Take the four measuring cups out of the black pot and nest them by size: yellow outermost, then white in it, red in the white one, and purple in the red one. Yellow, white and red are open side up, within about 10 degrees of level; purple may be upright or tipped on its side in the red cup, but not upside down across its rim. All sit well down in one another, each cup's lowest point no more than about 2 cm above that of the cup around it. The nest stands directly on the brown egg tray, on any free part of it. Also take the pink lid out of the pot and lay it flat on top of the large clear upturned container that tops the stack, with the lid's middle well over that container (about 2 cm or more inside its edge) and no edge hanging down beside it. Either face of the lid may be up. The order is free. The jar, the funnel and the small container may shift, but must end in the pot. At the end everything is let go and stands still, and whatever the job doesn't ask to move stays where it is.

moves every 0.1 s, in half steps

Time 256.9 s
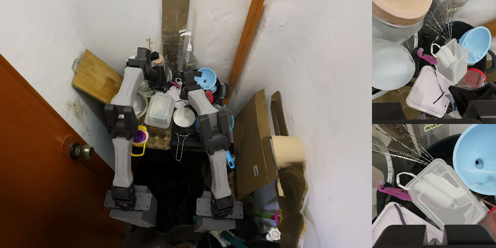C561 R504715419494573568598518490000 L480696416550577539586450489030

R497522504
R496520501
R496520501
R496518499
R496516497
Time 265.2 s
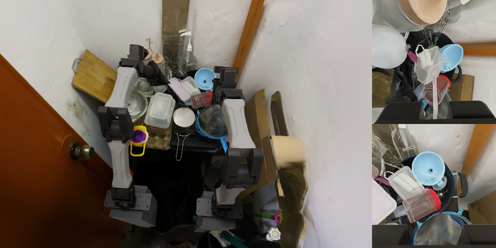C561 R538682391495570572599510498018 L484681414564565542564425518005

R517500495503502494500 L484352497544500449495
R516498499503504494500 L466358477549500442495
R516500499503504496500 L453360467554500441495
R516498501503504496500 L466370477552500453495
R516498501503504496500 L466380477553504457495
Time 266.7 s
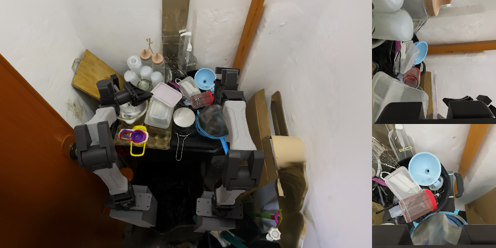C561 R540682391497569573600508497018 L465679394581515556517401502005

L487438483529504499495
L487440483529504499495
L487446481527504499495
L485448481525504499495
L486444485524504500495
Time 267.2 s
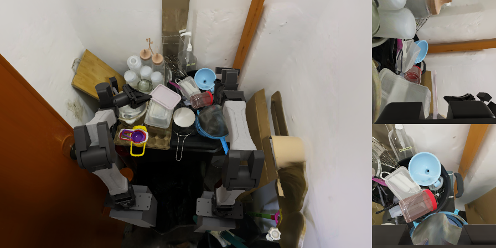C561 R540682391497569573600508497018 L464680393582514556516401501005

L490438490526504501495
L492436490526504501495
L493436493526504501495
L493436493526504501495
L493436493526504501495
L493442495522502500495
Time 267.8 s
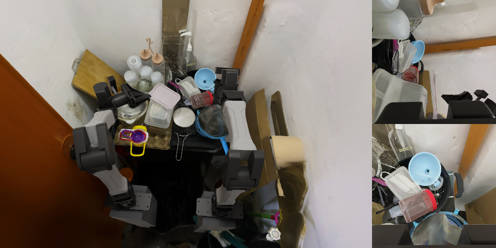C561 R540682391497569573600508497018 L463677391582511556516401496005

L496458497518502501495
L498476502510502500495
L499490504
L499496506
L499500506
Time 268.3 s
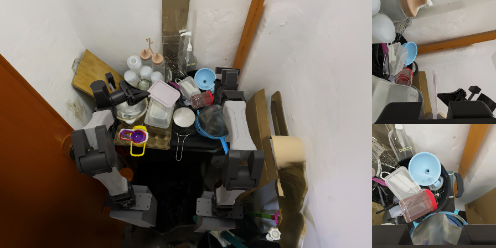C561 R540682391497569573600508497018 L463672391583507555516402489005

L499504506
L499506504
L499506504
L499508504
L499508504
L500508502
L500508502
L500506502
L500504502
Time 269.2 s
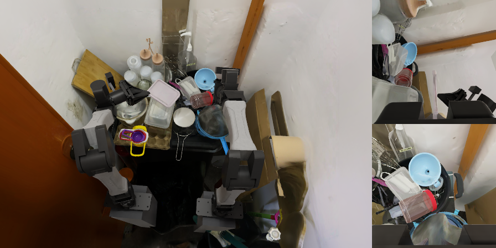C561 R540681391497568573600508497018 L463672391583507555516402489005

L500504502
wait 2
L496510497
L493520495498500500495
L490532490496502497495
L488542488494502497495
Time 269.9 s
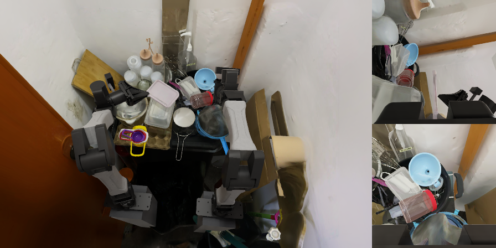C561 R540681391497568573600508497018 L462674392582507556516402490005

L491544482494504497495
L495532481496506497495
L499524482500506498495
L501520484502506498495
L501524484
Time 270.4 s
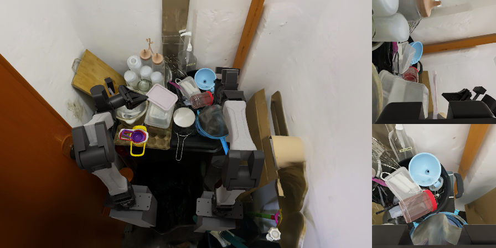C561 R540681391497568573600508497018 L460679391583508556515401492005

L501524486
L501524486
L503524486
L503520486
L503514486
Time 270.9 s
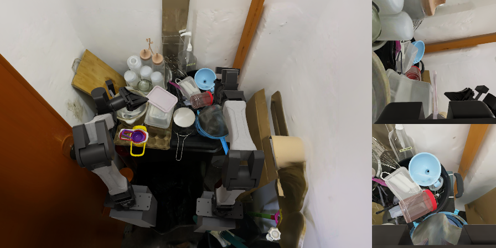C561 R540681391497569573600508497018 L460682391583507555514401491005

L502512488498504498525
L502512488496504497525
L502512488496504497522
L503510486
L502508488
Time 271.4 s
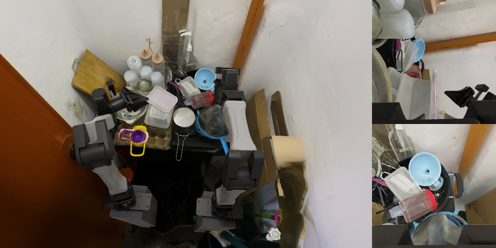C561 R540681391497569573600508497018 L460683390584507555514401492031

L501504492
hold
hold
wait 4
L497500495
L494502491
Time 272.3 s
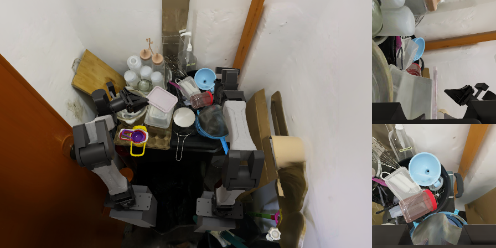C561 R540681391497569573600508497018 L460684389584507554513401493030

L488500477
L484494465
L485470463504494503505
L486442465507488503505
L492412478509482506511
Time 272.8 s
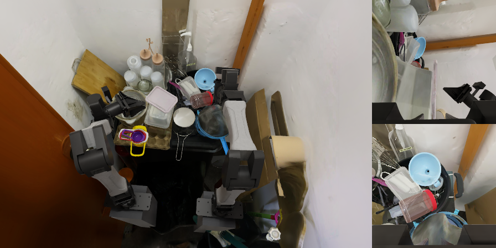C561 R540681391497569573600508497018 L457681383582507557513401494036

L494400491506474503508
L496418501500474502508
L495438507496476499500
L494464511492482499500
L493478513494488499500
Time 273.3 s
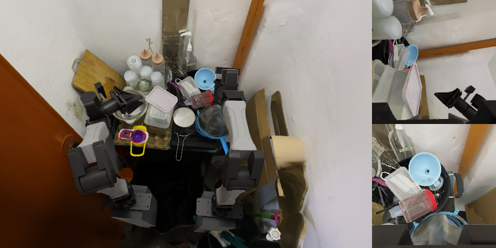C561 R540681391497569573600508497018 L456670381576507565514401493044

L496480511498492500500
L497478507500494500500
L497478507502494502500
L497478507502494502500
L499480506504496503500
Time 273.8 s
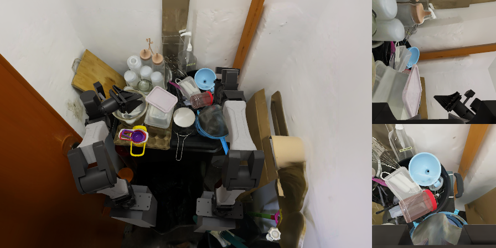C561 R540681391497569573600508497018 L456669382574508566514401496044

L500486502
L502494500
hold
hold
hold
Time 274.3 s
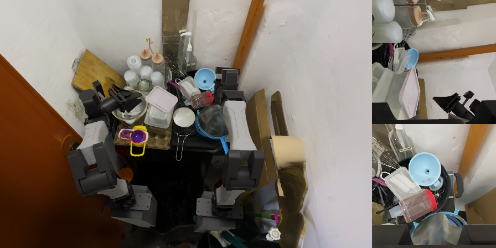C561 R540681391497569573600508497018 L456668382574508567514401496044

hold
hold
hold
hold
hold
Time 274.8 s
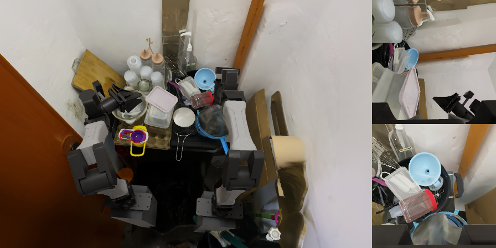C561 R540681391497569573600508497018 L456668382574508567514401496044

hold
hold
hold
hold
hold
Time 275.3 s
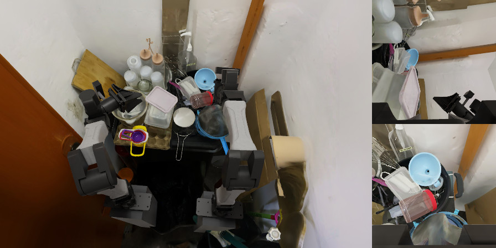C561 R540681391497569573600508497018 L456668382574508567515401495044

done
